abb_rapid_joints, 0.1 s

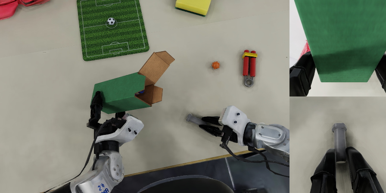R joints -37 -87 79 -5 63 -28 21, 240 -158 12, 50 70 -51, 81 -58 -1, 15. L joints -39 46 -59 -32 -19 52 49, 327 70 68, 97 -15 -17, -23 -57 -79, 64. Camera 103 28 672, 34 -7 -94, -20 -98 0
T_ROB_R: MoveAbsJ [-37.0,-86.9,78.7,-5.1,63.4,-28.0,20.8], vmax, fine, tool0;
T_ROB_R: g_MoveTo 15.2;
T_ROB_L: MoveAbsJ [-38.8,45.5,-59.0,-31.7,-19.2,52.1,48.8], vmax, fine, tool0;
T_ROB_L: g_MoveTo 64.0;

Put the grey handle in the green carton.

T_ROB_R: MoveAbsJ [-45.2,-99.0,75.8,-17.9,68.6,-16.4,23.8], vmax, fine, tool0;
T_ROB_R: g_MoveTo 0.0;
T_ROB_L: g_MoveTo 22.8;
